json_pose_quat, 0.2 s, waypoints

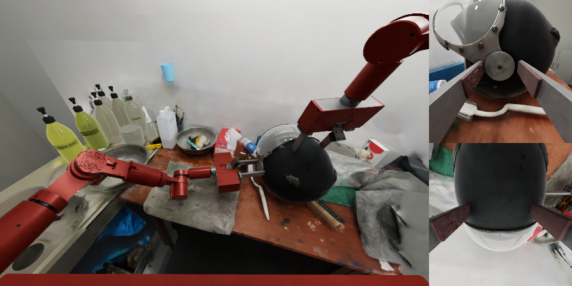R 480 -309 247, 26 2 -97, -15 99 -2, 94. L 506 -172 117, 12 -99 2, -99 -12 0, 53. Base. Head 0 38. Camera 108 0 540, 79 0 -61, 0 -100 0
{"right": {"position": [0.480, -0.309, 0.247], "rotation": [0.130, -0.077, 0.989, -0.001], "gripper": 0.094}, "left": {"position": [0.506, -0.172, 0.117], "rotation": [0.473, 0.526, -0.465, 0.532], "gripper": 0.053}, "base": [0.000, 0.000, 0.000], "head": [0.000, 0.662]}

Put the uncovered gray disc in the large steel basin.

{"left": {"position": [0.507, -0.172, 0.118], "rotation": [0.471, 0.528, -0.463, 0.535], "gripper": 0.035}, "head": [0.000, 0.660]}
